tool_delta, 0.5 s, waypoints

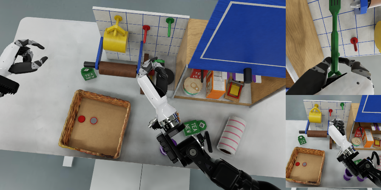R 52 539 290, 29 3 96, -93 -21 29, 10, tips -3 150 193, -4 164 211, -19 118 166, -41 124 160, -62 131 156. L -295 586 335, 83 35 43, -30 -36 88, 23, tips 13 121 201, 14 165 216, 27 115 170, 49 119 164, 70 124 158. Camera 757, 1 95 32, 100 -1 0

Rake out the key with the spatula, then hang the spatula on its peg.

R497502517501507498490 L500500500500500500506t500501500i500500500
